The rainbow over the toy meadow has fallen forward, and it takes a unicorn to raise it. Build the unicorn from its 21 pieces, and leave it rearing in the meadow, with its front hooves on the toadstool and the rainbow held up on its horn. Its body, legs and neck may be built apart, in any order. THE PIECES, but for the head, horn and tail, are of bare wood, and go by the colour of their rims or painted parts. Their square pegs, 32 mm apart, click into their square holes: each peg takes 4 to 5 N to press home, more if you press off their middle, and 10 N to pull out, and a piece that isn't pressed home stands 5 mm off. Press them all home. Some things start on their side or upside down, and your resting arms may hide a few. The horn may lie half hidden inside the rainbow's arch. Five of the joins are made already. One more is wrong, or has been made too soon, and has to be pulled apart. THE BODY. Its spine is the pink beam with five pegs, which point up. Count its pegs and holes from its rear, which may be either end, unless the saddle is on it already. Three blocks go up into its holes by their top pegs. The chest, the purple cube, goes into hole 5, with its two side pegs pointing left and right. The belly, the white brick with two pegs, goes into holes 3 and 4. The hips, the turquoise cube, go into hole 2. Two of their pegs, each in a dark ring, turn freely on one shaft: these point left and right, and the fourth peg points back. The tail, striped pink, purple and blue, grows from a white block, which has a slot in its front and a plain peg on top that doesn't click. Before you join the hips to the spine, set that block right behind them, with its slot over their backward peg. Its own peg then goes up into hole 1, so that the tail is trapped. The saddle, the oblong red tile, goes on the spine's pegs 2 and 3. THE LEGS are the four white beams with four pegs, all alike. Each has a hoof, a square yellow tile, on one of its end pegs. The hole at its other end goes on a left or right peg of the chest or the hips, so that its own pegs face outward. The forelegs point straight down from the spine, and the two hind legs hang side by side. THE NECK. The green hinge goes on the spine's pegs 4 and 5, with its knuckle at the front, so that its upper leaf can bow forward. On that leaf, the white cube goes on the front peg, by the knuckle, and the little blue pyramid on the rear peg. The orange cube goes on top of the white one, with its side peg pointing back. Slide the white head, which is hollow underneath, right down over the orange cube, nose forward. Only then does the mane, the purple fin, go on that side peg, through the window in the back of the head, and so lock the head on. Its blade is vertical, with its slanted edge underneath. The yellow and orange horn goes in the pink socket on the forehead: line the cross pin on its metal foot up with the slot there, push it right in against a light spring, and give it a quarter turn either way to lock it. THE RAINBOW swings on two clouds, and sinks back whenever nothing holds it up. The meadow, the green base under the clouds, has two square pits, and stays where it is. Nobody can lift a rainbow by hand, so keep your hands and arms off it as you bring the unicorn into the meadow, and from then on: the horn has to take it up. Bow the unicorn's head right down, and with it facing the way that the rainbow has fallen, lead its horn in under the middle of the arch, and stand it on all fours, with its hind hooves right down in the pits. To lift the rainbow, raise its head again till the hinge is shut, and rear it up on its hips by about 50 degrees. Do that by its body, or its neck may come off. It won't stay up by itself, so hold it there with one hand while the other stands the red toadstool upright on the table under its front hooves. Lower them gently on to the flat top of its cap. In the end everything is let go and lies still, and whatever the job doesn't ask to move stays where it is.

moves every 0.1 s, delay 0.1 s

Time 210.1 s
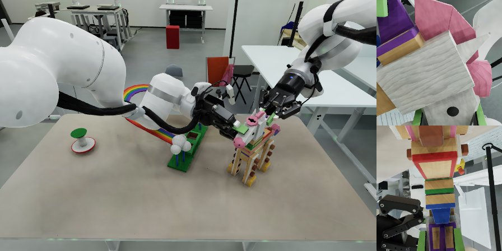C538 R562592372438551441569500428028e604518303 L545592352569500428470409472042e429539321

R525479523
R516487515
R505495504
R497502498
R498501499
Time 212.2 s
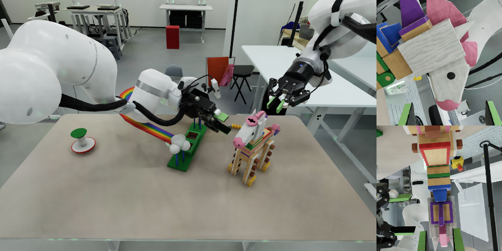C538 R569586379438550440569500428028e605520308 L535593362570500428470409471064e425542325

L502500499
hold
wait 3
R500505506507497503500 L488500507505497501500
R500511512515493505500 L477501513510494501500
R500519522524489509506 L456500523518489503500
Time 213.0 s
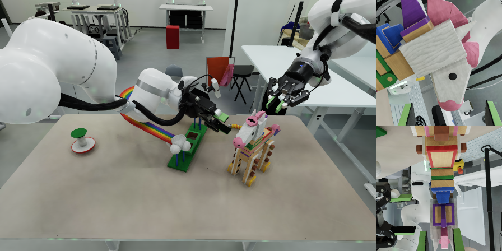C538 R569588381438553442571507430028e605520308 L533593364571503430471410467064e424539323

R500524527531486512506 L447500527522487503500
R501527530533484512500 L443500528524485504500
R501527528533483511500 L445501526523486503500
R500525529532482510505 L445503524524486504500
R501526529532481509505 L443502522524486504500
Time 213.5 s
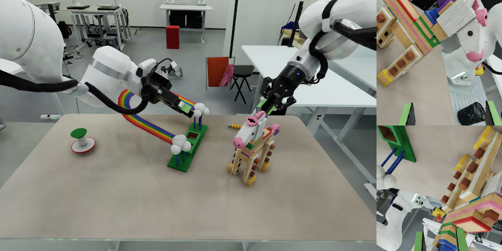C538 R568600395439569460580553471034e605521309 L505593380585531457489430429064e412523307

R501526528532479507500 L441500520524486504492
R500526528532479505500 L441501518524486503492
R500526528532478504500 L440502517524486503493
R500526529531477503500 L440501515524485503500
R500526528530476501500 L440499510523486503500
